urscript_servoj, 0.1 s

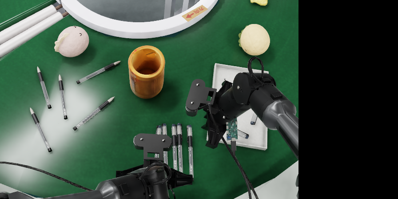R joints 13 102 -68 16 53 -67, 337 -166 81, 9 23 -97, -95 31 -2, 25. L joints -68 110 -70 23 46 -77, 216 -35 51, 35 -7 -94, 7 100 -5, 5. Camera 7 -9 850, 45 -1 -89, 0 -100 2
servoj([0.2226, 1.7889, -1.1859, 0.2757, 0.9209, -1.1616]) # right
rq_move(178) # right
servoj([-1.1798, 1.9125, -1.2257, 0.3973, 0.8031, -1.3432]) # left
rq_move(239) # left

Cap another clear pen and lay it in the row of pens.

servoj([0.1018, 1.8048, -1.1543, 0.2101, 0.9103, -1.0464]) # right
rq_move(174) # right
servoj([-1.1726, 1.9552, -1.3085, 0.4466, 0.9068, -1.4365]) # left
rq_move(255) # left
